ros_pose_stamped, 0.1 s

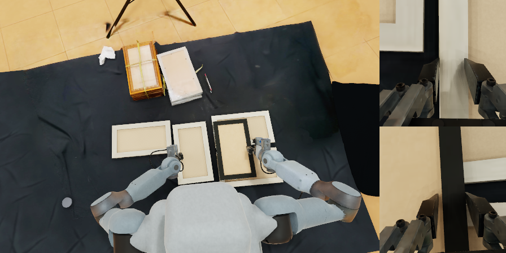R 362 -357 61, 43 12 -89, -1 -99 -13, 33. L 371 88 31, 39 -8 -92, 2 -100 9, 28. Camera 71 17 1495, 31 -2 -95, -10 -99 -2
right_pose: {position: {x: 0.3624, y: -0.3569, z: 0.0614}, orientation: {x: -0.973, y: 0.020, z: -0.220, w: 0.064}}
right_gripper: {position: 0.0328}
left_pose: {position: {x: 0.3711, y: 0.0883, z: 0.0312}, orientation: {x: 0.979, y: 0.017, z: 0.198, w: 0.042}}
left_gripper: {position: 0.0277}

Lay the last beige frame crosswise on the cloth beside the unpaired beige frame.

right_pose: {position: {x: 0.3625, y: -0.3569, z: 0.0612}, orientation: {x: -0.973, y: 0.020, z: -0.220, w: 0.063}}
right_gripper: {position: 0.0000}
left_pose: {position: {x: 0.3786, y: 0.1080, z: 0.0500}, orientation: {x: 0.976, y: -0.047, z: 0.203, w: 0.064}}
left_gripper: {position: 0.0000}
